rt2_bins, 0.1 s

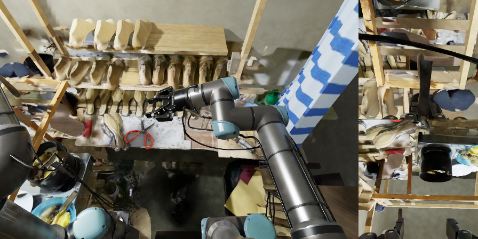R 363 107 439, 0 92 -39, -100 0 0, 59. L 489 733 534, 43 -1 -90, 3 100 0, 18. Camera -91 -33 1047, 56 4 -83, 4 -100 -1

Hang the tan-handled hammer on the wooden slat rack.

0 128 128 128 128 128 128 82 132 129 126 128 128 128 255
